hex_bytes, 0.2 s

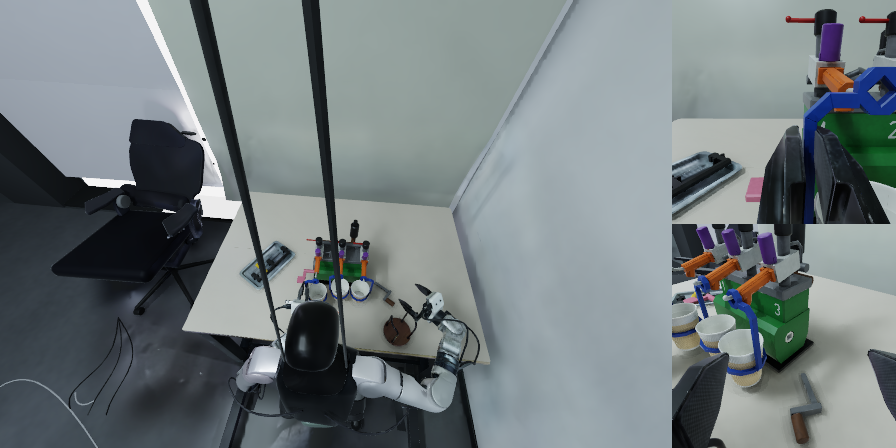R 274 827 368, -63 14 77, 78 1 63, 82. L -93 868 422, 11 -27 96, 99 0 -11, 7. Camera 1026, 2 77 63, 100 -2 0

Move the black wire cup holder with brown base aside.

8008008008008008000007F680384780F837825FFF
